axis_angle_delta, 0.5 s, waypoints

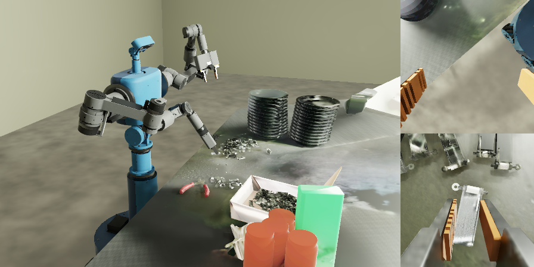R 378 105 32, 41 33 -85, 57 -82 -4, 18. L 219 493 324, 26 0 -96, -64 -75 -17, 68. Camera 944 -1675 810, -32 88 -34, 94 34 0

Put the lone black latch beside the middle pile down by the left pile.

right position: 0.1 -0.1 -1.0; rotation: -0.16 0.71 -0.69 0.2; gripper: 1.8
left position: 0.0 0.0 0.0
